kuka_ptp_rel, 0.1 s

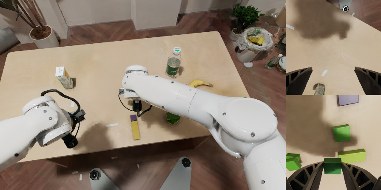R joints -14 -81 -11 -57 -36 -21 59, 568 -15 57, 34 -5 -94, 13 99 0, 26. L joints 3 -28 14 -113 29 -4 -72, 428 255 132, 30 17 -94, -48 88 0, 70. Camera 175 13 772, 47 -6 -88, -11 -99 1

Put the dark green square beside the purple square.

R: PTP_REL {A1 -0.08, A2 -0.85, A3 -0.24, A4 0.65, A5 -0.32, A6 -0.37, A7 -0.22}
R: GRIP(15.9)
